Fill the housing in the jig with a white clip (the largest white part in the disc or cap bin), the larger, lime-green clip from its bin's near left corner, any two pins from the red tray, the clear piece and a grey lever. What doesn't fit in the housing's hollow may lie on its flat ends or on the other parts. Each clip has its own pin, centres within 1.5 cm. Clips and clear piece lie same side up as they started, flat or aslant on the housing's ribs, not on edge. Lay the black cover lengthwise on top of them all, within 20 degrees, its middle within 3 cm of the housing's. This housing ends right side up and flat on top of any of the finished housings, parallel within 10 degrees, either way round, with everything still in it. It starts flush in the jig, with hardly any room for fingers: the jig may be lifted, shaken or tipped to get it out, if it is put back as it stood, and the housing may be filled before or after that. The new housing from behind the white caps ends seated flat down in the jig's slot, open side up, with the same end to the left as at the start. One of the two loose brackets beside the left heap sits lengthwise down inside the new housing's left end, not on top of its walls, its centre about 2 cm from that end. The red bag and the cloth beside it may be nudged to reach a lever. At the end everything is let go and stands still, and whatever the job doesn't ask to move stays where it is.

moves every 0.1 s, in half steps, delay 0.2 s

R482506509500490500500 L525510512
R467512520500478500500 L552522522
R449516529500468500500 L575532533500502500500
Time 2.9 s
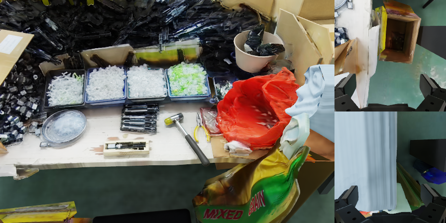C546 R605609373500600497512497401085e619524257 L368610350499600498511498401085e382523235

R456516528500474500500 L569532527
R453520531497472501500 L572538529
R451522535497470501500 L574542530
R443524538499464502500 L583544534499500497500
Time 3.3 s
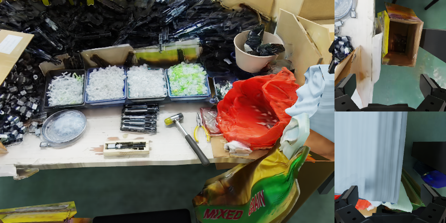C546 R600610375500600498523498403085e620522260 L376612353498600499509499400085e382522237

R455520530499472502500 L565536526
R452522528497472501500 L569536527
R450522532497470503500 L574536530
R442522535498466504500 L587538536
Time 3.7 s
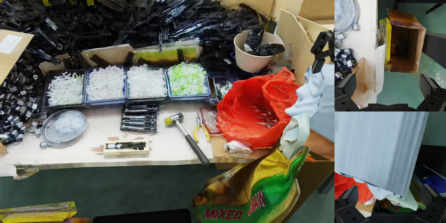C546 R593613379501600499537499407085e621520266 L385617357498600499507499400085e382520243

R453520529498474504500 L571530528
R451522530497472503500 L572532531499500497500
R446522530497468501500 L575534533
R439524536499464502500 L586538538
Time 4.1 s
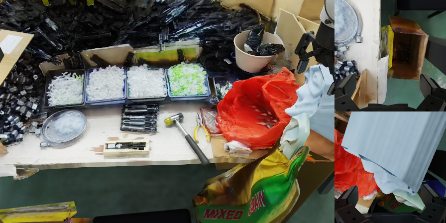C546 R587615382501600499549499413085e620518272 L395621361498600500507500400085e382518249

R450520527498474504500 L571532528
R449522529497472503500 L574536530
R448524531497470503500 L578538532496498498500
R439526536498464504500 L589540537
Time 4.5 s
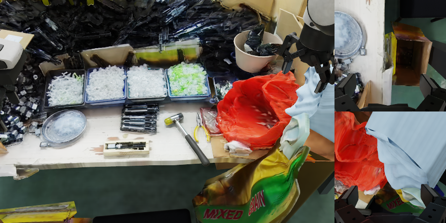C546 R580617385501600500561499421085e619517278 L405625364498600501506501400085e383517256

R451522530498474504500 L572534529
R449524529497472501500 L574536530497500497500
R446524530497470501500 L577538533
R439526536499464502500 L584542537
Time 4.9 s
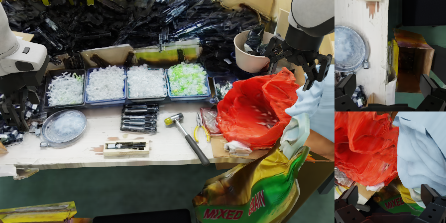C546 R574619389501600500572499431085e617516284 L415629368499600501505501400085e384516264

R452522528499474502500 L568534529
R451524530497472501500 L572538531
R448524531497470501500 L573540534499500502500
R441526537499464502500 L583544539
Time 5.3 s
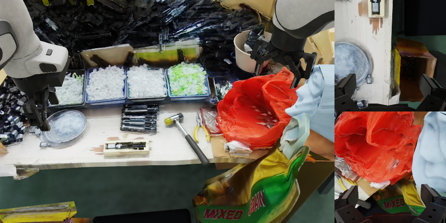C546 R567621392501600500581499442085e615515290 L425633372500600500505500400085e386516273

R453522531499472502500 L567536531
R451526530497472501500 L569542532497502501500
R450528532497470501500 L570548535
R444530536499464502500 L579554539
